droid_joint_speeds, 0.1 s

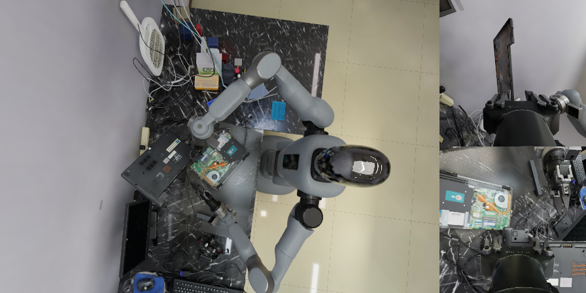R joints 49 67 -84 84 27 12 -57, 541 30 294, 13 41 -90, 45 79 42, 64. L joints 160 21 -75 -103 -152 -29 61, 535 175 326, 71 -61 35, -55 -18 81, 35. Camera 415 42 1419, 1 -7 -100, -99 -14 0

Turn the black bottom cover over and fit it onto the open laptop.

[-0.01, 0.32, -0.18, -0.01, -0.03, -0.31, -0.21, 0.78, -0.30, -0.43, 0.11, -0.18, 0.43, 0.02, -0.21, 0.65]
